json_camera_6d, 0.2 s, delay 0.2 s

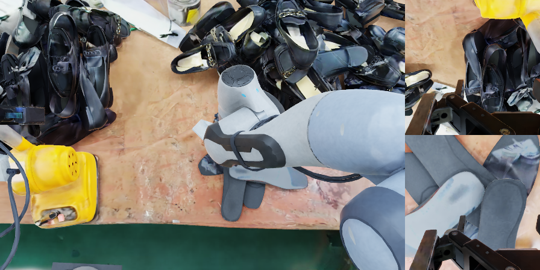R 95 40 950, 6 48 87, -67 -63 39, 88. L -370 -41 635, 2 -6 100, -100 -1 2, 87. Camera 952, 0 -40 -92
{"right": {"position": [0.095, 0.040, 0.950], "rotation": [-0.738, 0.611, -0.285, -0.672, -0.628, 0.392], "gripper": 0.088}, "left": {"position": [-0.370, -0.041, 0.635], "rotation": [-0.012, 0.998, 0.062, -1.000, -0.013, 0.018], "gripper": 0.087}}

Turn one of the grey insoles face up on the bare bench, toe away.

{"right": {"position": [0.088, 0.039, 0.961], "rotation": [-0.764, 0.592, -0.258, -0.642, -0.654, 0.401], "gripper": 0.088}, "left": {"position": [-0.370, -0.041, 0.635], "rotation": [-0.012, 0.998, 0.063, -1.000, -0.013, 0.018], "gripper": 0.087}}
